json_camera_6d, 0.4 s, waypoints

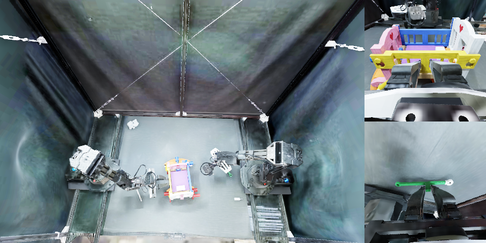R 247 250 1198, 21 33 92, -53 -75 39, 13. L -77 335 1085, 95 3 31, 13 88 -47, 16. Camera 1215, 2 -47 -88
{"right": {"position": [0.247, 0.250, 1.198], "rotation": [-0.824, 0.567, -0.020, -0.528, -0.755, 0.389], "gripper": 0.013}, "left": {"position": [-0.077, 0.335, 1.085], "rotation": [0.282, -0.482, -0.829, 0.127, 0.876, -0.466], "gripper": 0.016}}

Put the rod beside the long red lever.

{"right": {"position": [0.197, 0.174, 1.203], "rotation": [-0.990, 0.109, -0.091, -0.120, -0.986, 0.115], "gripper": 0.000}, "left": {"position": [-0.077, 0.336, 1.085], "rotation": [0.278, -0.489, -0.827, 0.135, 0.872, -0.470], "gripper": 0.000}}
